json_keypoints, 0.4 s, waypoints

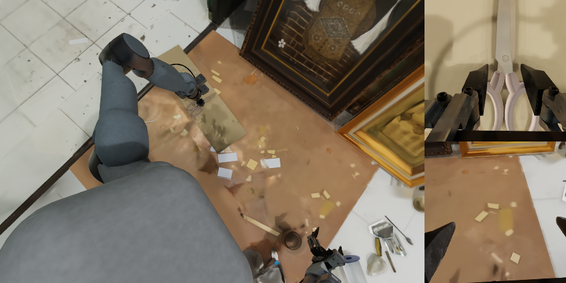R 433 -332 240, 81 21 -55, 25 -97 0, 101. L 367 524 21, 24 3 -97, 10 -99 0, 34. Camera 108 11 1199, 15 23 -96, 84 -55 0
{"right": {"points": [336.0, -356.7, 305.2, 418.5, -273.2, 239.5, 448.5, -390.8, 240.0]}, "left": {"points": [338.7, 520.5, 137.9, 369.8, 496.8, 21.3, 364.3, 550.3, 21.4]}}

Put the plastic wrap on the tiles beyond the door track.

{"left": {"points": [341.2, 545.4, 169.0, 379.4, 521.6, 53.7, 369.0, 581.2, 53.9]}}
